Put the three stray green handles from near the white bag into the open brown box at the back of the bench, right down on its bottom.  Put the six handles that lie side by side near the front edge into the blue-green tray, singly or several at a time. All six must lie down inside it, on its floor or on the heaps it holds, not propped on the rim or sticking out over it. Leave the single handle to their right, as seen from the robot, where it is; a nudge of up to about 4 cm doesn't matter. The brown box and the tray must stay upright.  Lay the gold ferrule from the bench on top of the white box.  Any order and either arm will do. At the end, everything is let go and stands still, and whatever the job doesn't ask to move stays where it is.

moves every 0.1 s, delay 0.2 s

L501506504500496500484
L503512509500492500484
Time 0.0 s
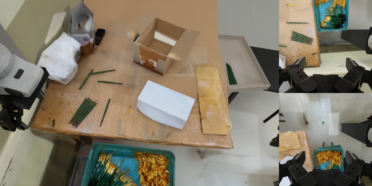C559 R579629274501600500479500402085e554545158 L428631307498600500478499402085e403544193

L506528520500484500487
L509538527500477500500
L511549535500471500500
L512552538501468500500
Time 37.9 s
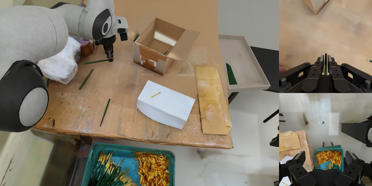C559 R579629274501600500479500402085e554545158 L466683400500600500522500402008e433579294

L500499499
L500499500
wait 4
L504495501501499500492
L508490502502498499492
L519478506505496498492
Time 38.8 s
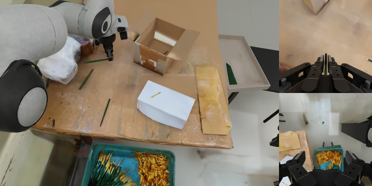C559 R579629274501600500479500402085e554545158 L466682400500600500522500402008e433578293

L526470509507494497492
L535461513508493497492
L539458515509492496492
L541457519510491496492
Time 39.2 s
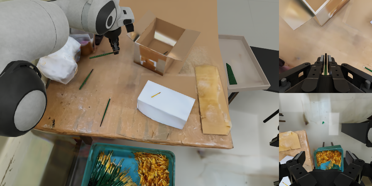C559 R579629274501600500479500402085e554545158 L475672403503600507529506404008e435575291

L540459518510491496492
L540461522510490496492
L541462525510490495492
L542468529512489495492
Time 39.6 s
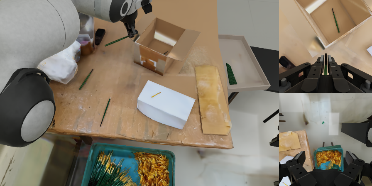C559 R579629274501600500479500402085e554545158 L493653410507597522542517411008e440575289

L543472530513487495492
L541489531515485494492
L538503532516485494492
L525527530515487495492
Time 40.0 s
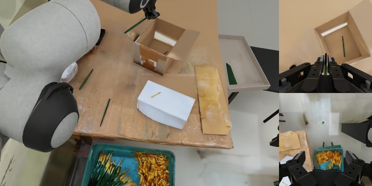C559 R579629274501600500479500402085e554545158 L511640421509591540559528424008e448586291

L518540525514489495492
L507553517510492496492
L501557511506495498492
L497556505503497499492
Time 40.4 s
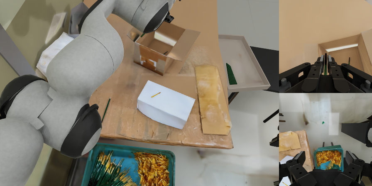C559 R579629274501600500479500402085e554545158 L521653431507580559574535443008e454605294

L497552503503498499492
L497544499
L498536498
L499523499
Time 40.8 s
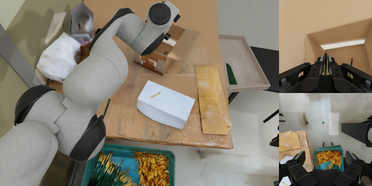C559 R579629274501600500479500402085e554545158 L520676433506578563577536447008e454618295

L498516499
L499511500
L499509499
L500506500
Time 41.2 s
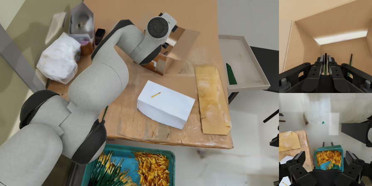C559 R579629274501600500479500402085e554545158 L520685432506578563577537448008e454623295

L499503500
L499501501501500500514
L500501500501500500512
L500500500500500500512
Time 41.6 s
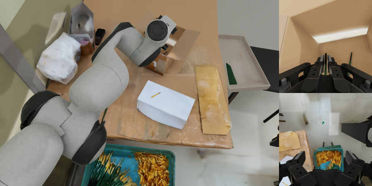C559 R579629274501600500479500402085e554545158 L519688432506578563577537448008e454624295

hold
hold
hold
hold
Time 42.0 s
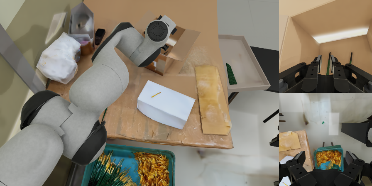C559 R579629274501600500479500402085e554545158 L519688432506577563577537448020e454624295

hold
hold
hold
hold
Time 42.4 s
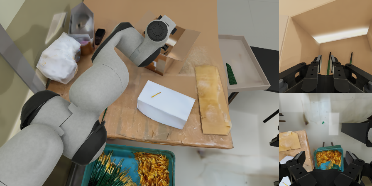C559 R579629274501600500479500402085e554545158 L519688432506577563577537448020e454623295

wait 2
L499496498
L498492496499500500500
L494479490496498500500
L490469486494497501500
L484458478492496501500
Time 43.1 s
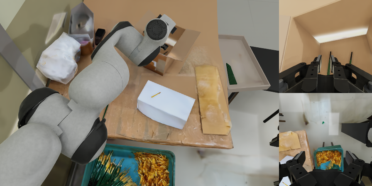C559 R579629274501600500479500402085e554545158 L519686431506578562577536448020e455617294

L481454474491495501500
L473456469488494502500
L468459469487494502500
L460471470486493501500
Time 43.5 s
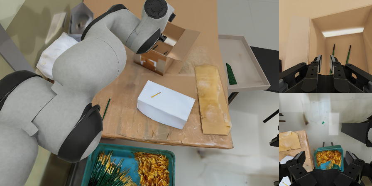C559 R579629274501600500479500402085e554545158 L512668423501585553580531449020e455593289

L454481471486493501500
L447499475487493502500
L446508478488494501500
L445522483489494501500
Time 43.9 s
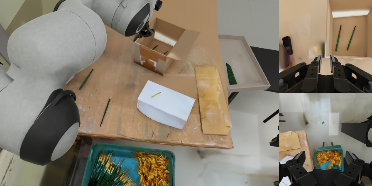C559 R579629274501600500479500402085e554545158 L495657411494594534585523452020e449575284

L446527486490495501500
L448532489492495501500
L450534489492496500500
L450535492493496500500
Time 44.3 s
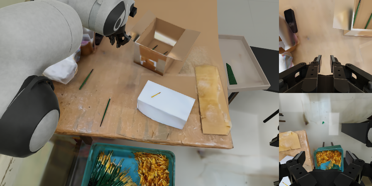C559 R579629274501600500479500402085e554545158 L472666404490598518588518456020e442570284

L450536494493496500500
L458533495494496501500
L465529495494497501500
L477518497496498501500
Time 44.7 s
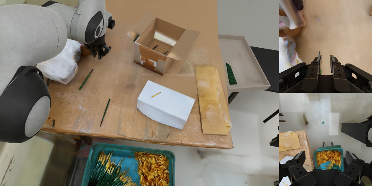C559 R579629274501600500479500402085e554545158 L450681400488599506590513460020e437572288

L484511498
L494503500
hold
hold
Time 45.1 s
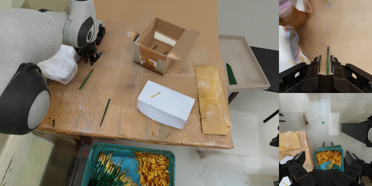C559 R579629274501600500479500402085e554545158 L441688399487599501591512461020e434575291

hold
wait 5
L500506500
L500512500
L500524500
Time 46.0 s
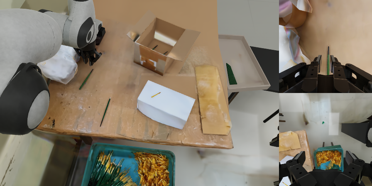C559 R579629274501600500479500402085e554545158 L441689399487599501591512461020e434576291

L500531500500499500500
L500529500
L500523501
L501512502
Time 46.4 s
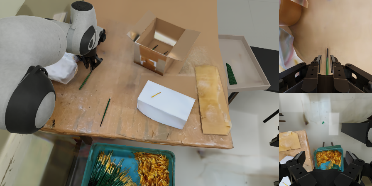C559 R579629274501600500479500402085e554545158 L441698398486599501592513462020e435579293

L501507502
L501503501
L501502501
L500503501499500499480
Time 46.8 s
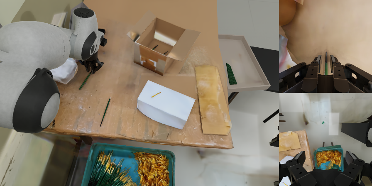C559 R579629274501600500479500402085e554545158 L441703398487599501592513462020e436583295

L500503501499500499480
L500503501500500500483
L500502500500500500492
L501502500500500500492
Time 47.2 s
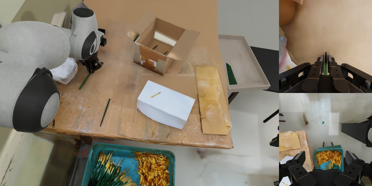C559 R579629274501600500479500402085e554545158 L441704399487599501592512462008e435583295

L501502500500500500492
L501496500
L500490500
L500474500
L499461499
L499455499
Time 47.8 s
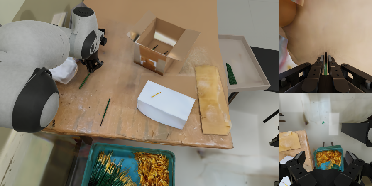C559 R579629274501600500479500402085e554545158 L441701399487599501592512462008e435581295

L499459498
L499473498
L499482498
L499493499
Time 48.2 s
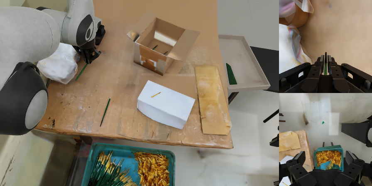C559 R579629274501600500479500402085e554545158 L441685399488599501592512462008e434574290

L499497500
hold
hold
L504495502500501500492
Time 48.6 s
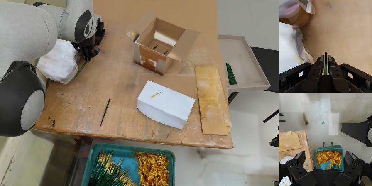C559 R579629274501600500479500402085e554545158 L441682399487599501592512462008e434572289

L509491505501502500492
L521482512504503499492
L529476516505504498492
L539468520507505497492
L542465522508505497492
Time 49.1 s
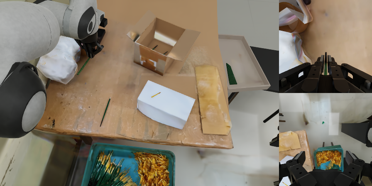C559 R579629274501600500479500402085e554545158 L447677402489599505591512459008e435572289

L545464524508505497492
L544465525508505497492
L544467526508506497492
L545467525509506497492
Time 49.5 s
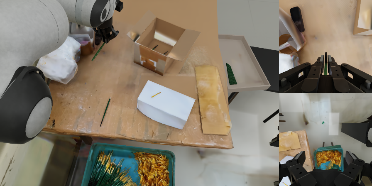C559 R579629274501600500479500402085e554545158 L465662411495598518588513454008e438573288

L547468524509507497492
L547469525510507496492
L549474526511507496492
L550477526511508496492
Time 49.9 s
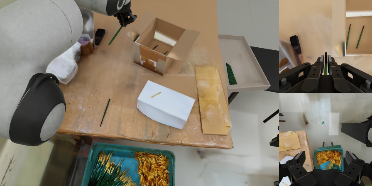C559 R579629274501600500479500402085e554545158 L485649421502595531584516447008e442579290

L553488523512509495492
L553496522513509495492
L545516516512508495492
L541529510510507496492
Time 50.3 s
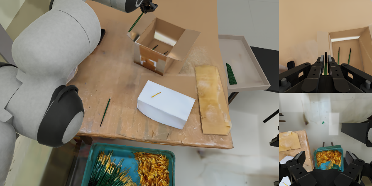C559 R579629274501600500479500402085e554545158 L507641431513588546578520440008e447593294

L528545504506504497492
L519551500504502498492
L508555496501500500492
L504554494499499501492
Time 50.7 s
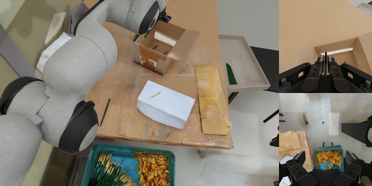C559 R579629274501600500479500402085e554545158 L522656433522581554574523436008e451609296

L500546493498498501492
L499539495499498500492e501517500
L497527496499498501492
L497520497
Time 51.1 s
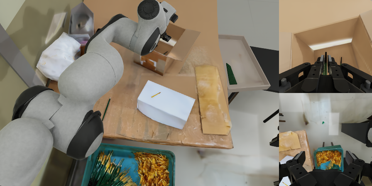C559 R579629274501600500479500402085e554545158 L524679430520582553574522437008e453618296

L498511498499499501492
L498508498
L499503500
L499502500
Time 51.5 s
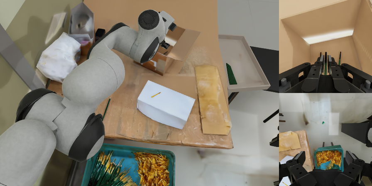C559 R579629274501600500479500402085e554545158 L523687429519583552575522438008e453621296

L499501501500499500514
L499500501500499500512
L500498501500500500512
hold
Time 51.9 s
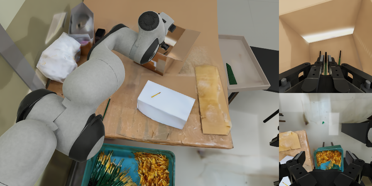C559 R579629274501600500479500402085e554545158 L523688428518584552575522438012e453621296

hold
hold
hold
hold
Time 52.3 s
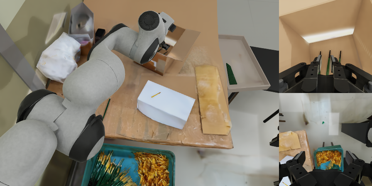C559 R579629274501600500479500402085e554545158 L523688429518583552575522438020e453621296

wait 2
L498496497499499500500
L497492495
L494479487497497499500
L491472481495496498500
L486460472492495498540
L483454468490494498540
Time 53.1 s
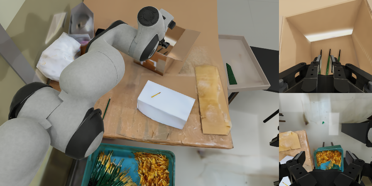C559 R579629274501600500479500402085e554545158 L521682426518585550577519439020e453609294

L482450464489493498540
L482449463490492497540
L484456467491493497540
L484462471492494498535
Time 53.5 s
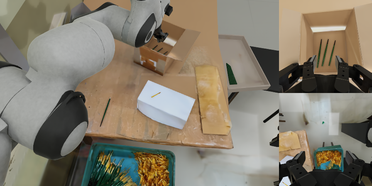C559 R579629274501600500479500402085e554545158 L515662413517591539583508445045e451582287

L489475481494496499526
L493484488496498499516
L497496495499499500507
hold
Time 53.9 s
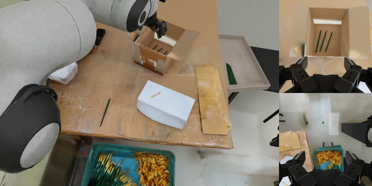C559 R579629274501600500479500402085e554545158 L510647403517594530587501450081e446568280

hold
hold
L499500501
hold
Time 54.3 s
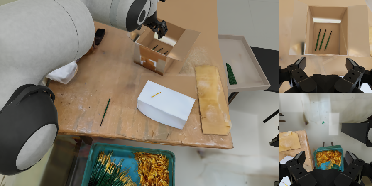C559 R579629274501600500479500402085e554545158 L510646402517594530587500450084e445567279

hold
hold
hold
hold
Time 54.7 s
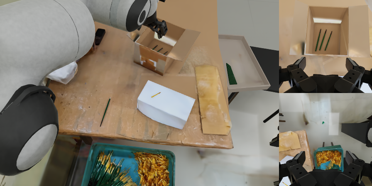C559 R579629274501600500479500402085e554545158 L510646402516594530587501451084e446567279

hold
hold
hold
hold
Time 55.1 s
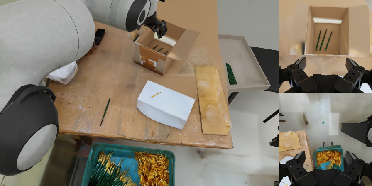C559 R579629274501600500479500402085e554545158 L510646402516594530587501451084e446567279

hold
hold
hold
hold
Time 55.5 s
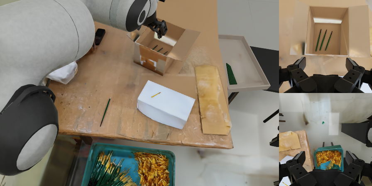C559 R579629274501600500479500402085e554545158 L510646402516594530587501451084e446567279

hold
hold
hold
hold
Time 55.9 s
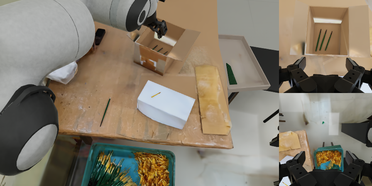C559 R579629274501600500479500402085e554545158 L510646402516594530587501451084e446567279

done
